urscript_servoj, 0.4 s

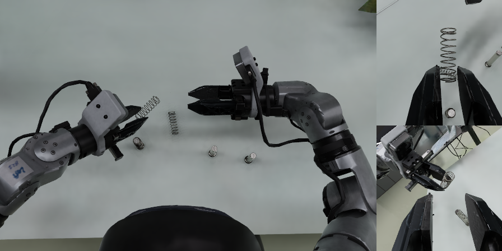R joints -43 -37 24 13 64 40 61, 281 -4 174, -1 100 -1, 78 0 -62, 31. L joints -14 83 -11 -38 -70 31 -10, 261 94 150, 51 -68 -52, -80 -60 0, 17. Camera 99 7 718, 24 0 -97, 0 -100 0
servoj([-0.7591, -0.6455, 0.4142, 0.2312, 1.1168, 0.6926, 1.0647]) # right
rq_move(156) # right
servoj([-0.2480, 1.4463, -0.1957, -0.6566, -1.2202, 0.5458, -0.1742]) # left
rq_move(202) # left

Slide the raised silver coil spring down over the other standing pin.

rq_move(153) # right
servoj([-0.3006, 1.4175, -0.2266, -0.6526, -1.2007, 0.5552, -0.1936]) # left
rq_move(255) # left
